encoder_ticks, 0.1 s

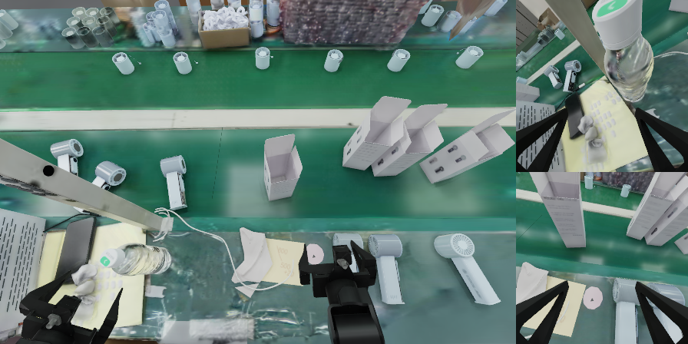R joints -3 28 19 -111 -16 -20 53, 439 -259 117, 81 -2 -58, 7 -99 13, 100. L joints -6 -21 -5 126 2 -13 -66, 367 229 151, 78 -1 -62, -33 -85 -41, 99. Camera 403 -108 643, 39 1 -92, 0 -100 -2
2010,2372,2259,788,1869,1823,2646,100,1982,1807,1989,3479,2071,1899,1301,99

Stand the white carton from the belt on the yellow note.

1979,2345,2270,824,1853,1847,2580,100,1982,1807,1989,3479,2071,1899,1301,99
